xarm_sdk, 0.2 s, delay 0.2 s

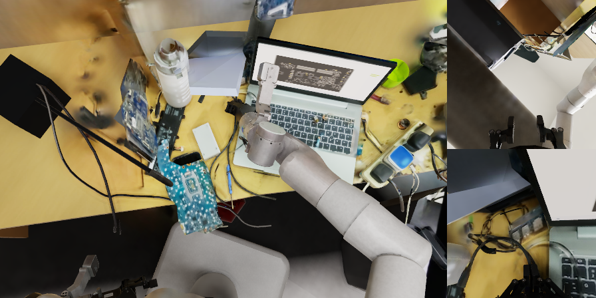R 546 95 38, 56 39 -73, 18 -92 -35, 3. L 30 153 52, 50 -84 -19, 70 26 67, 33. Camera 189 24 1000, 23 7 -97, 30 -96 0
right.set_servo_cartesian([546.2, 95.1, 38.3, -154.7, -36.0, -4.2])
right.set_gripper_position(36)
left.set_servo_cartesian([29.9, 152.7, 51.5, 106.2, 45.7, 42.4])
left.set_gripper_position(401)

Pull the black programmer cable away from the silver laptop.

right.set_servo_cartesian([543.9, 110.3, 30.0, -149.5, -34.8, -7.1])
right.set_gripper_position(0)
left.set_gripper_position(414)
